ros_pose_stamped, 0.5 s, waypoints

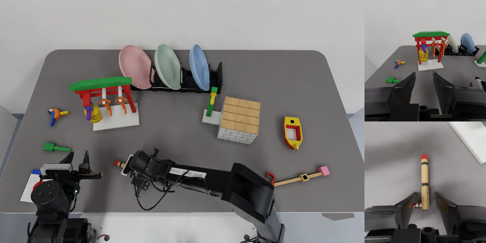R 222 137 16, 23 46 -86, 93 -36 6, 45. L 228 301 190, 94 1 -34, 1 -100 0, 39. Camera -3 -9 880, 45 -1 -89, 0 -100 1
right_pose: {position: {x: 0.2221, y: 0.1369, z: 0.0163}, orientation: {x: -0.791, y: -0.551, z: -0.235, w: 0.124}}
right_gripper: {position: 0.0446}
left_pose: {position: {x: 0.2285, y: 0.3014, z: 0.1897}, orientation: {x: -0.817, y: -0.006, z: -0.576, w: 0.004}}
left_gripper: {position: 0.0394}

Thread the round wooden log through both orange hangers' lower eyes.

right_pose: {position: {x: 0.2220, y: 0.1378, z: 0.0163}, orientation: {x: -0.790, y: -0.552, z: -0.236, w: 0.125}}
right_gripper: {position: 0.0002}
left_pose: {position: {x: 0.2284, y: 0.3012, z: 0.1895}, orientation: {x: -0.817, y: -0.006, z: -0.576, w: 0.004}}
left_gripper: {position: 0.0395}
